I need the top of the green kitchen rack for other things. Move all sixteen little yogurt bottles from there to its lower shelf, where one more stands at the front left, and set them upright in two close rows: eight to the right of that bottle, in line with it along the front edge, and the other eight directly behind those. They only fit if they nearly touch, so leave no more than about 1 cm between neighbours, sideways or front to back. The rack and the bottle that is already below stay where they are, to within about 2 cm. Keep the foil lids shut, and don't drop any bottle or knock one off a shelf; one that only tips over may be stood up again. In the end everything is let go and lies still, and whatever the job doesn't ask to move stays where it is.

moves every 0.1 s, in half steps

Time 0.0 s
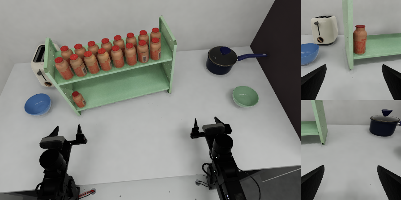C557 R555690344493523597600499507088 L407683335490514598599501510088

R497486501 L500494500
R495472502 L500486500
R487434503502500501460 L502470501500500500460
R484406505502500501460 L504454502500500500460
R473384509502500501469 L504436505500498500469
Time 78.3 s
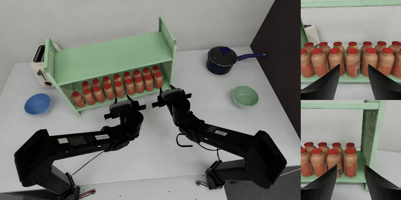C557 R510667372474513596596500526044 L463669362472514595596502528043

hold
hold
hold
hold
hold
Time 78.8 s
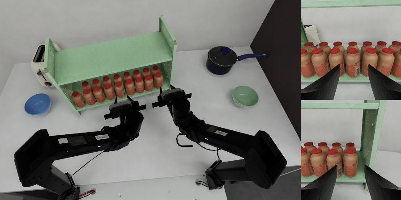C557 R510667372474513596596500526044 L463669362472514595596502528043

hold
hold
hold
hold
hold
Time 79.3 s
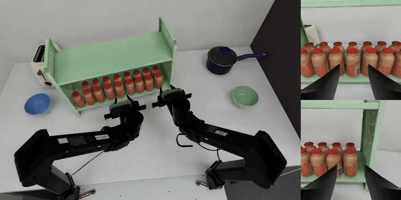C557 R510667372474513596596500526044 L463669362472514595596502528043

hold
hold
hold
hold
hold
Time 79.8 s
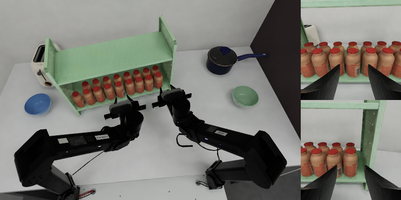C557 R510667372474513596596500526044 L463669362472514595596502528043

done
